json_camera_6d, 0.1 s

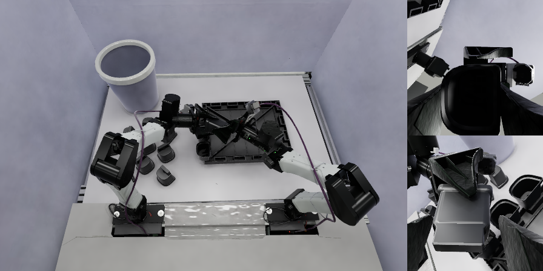R 65 -35 858, -81 -51 30, 51 -33 80, 85. L 42 -41 882, 95 1 30, 15 -88 -45, 61. Camera 960, -1 -49 -87
{"right": {"position": [0.065, -0.035, 0.858], "rotation": [0.307, -0.796, -0.521, 0.506, -0.328, 0.798], "gripper": 0.085}, "left": {"position": [0.042, -0.041, 0.882], "rotation": [-0.264, -0.478, 0.838, 0.151, -0.878, -0.454], "gripper": 0.061}}

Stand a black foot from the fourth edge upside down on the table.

{"right": {"position": [0.065, -0.037, 0.855], "rotation": [0.316, -0.788, -0.528, 0.506, -0.331, 0.797], "gripper": 0.086}, "left": {"position": [0.042, -0.041, 0.882], "rotation": [-0.264, -0.479, 0.837, 0.151, -0.878, -0.455], "gripper": 0.020}}
